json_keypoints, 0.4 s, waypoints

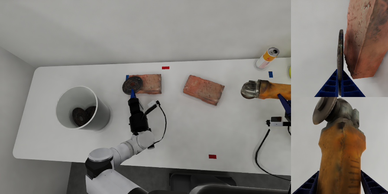R 396 -217 227, 70 65 29, -68 49 55, 65. L 463 410 82, 96 21 -18, -17 -10 -98, 6. Camera 152 197 924, 31 16 -94, 4 -99 -16
{"right": {"points": [311.4, -294.9, 192.1, 424.6, -237.6, 203.3, 366.7, -196.0, 250.2]}, "left": {"points": [347.3, 385.5, 103.8, 460.4, 408.7, 68.8, 464.8, 411.5, 94.6]}}

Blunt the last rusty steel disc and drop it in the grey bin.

{"right": {"points": [311.4, -294.6, 192.1, 410.2, -227.0, 215.1, 381.2, -206.2, 238.6]}, "left": {"points": [330.7, 261.6, 164.3, 447.6, 267.7, 136.0, 449.4, 278.3, 152.8]}}
